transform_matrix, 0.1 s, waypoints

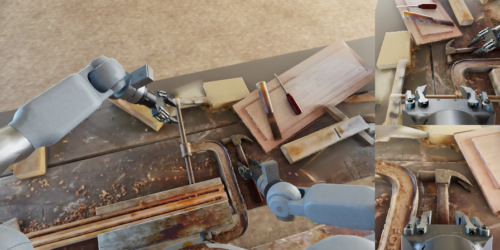R 377 -304 17, 68 1 -73, 3 -100 1, 45. L 544 -69 219, -7 -59 -81, -99 12 0, 65. Camera 107 1 965, 45 -12 -88, -25 -97 0
right matrix: 0.731 0.026 0.682 0.377 0.023 -1.000 0.014 -0.304 0.682 0.006 -0.731 0.017; gripper: 0.045
left matrix: -0.097 -0.993 -0.067 0.544 -0.802 0.118 -0.586 -0.069 0.589 -0.003 -0.808 0.219; gripper: 0.065

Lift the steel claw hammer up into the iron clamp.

right matrix: 0.730 0.028 0.683 0.377 0.023 -1.000 0.016 -0.304 0.683 0.004 -0.731 0.017; gripper: 0.000
left matrix: -0.097 -0.993 -0.067 0.544 -0.800 0.118 -0.588 -0.070 0.592 -0.004 -0.806 0.219; gripper: 0.067
